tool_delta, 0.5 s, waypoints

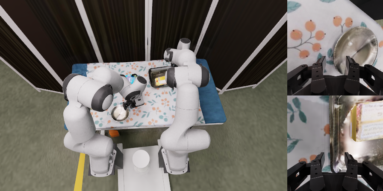R 284 1197 873, -1 100 -2, -99 -1 -14, 43. L -125 1195 511, -33 93 -18, -82 -38 -44, 42. Camera 1235, -1 89 46, 100 1 0

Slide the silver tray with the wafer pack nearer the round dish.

R491499521500498499500 L500500500500500500499
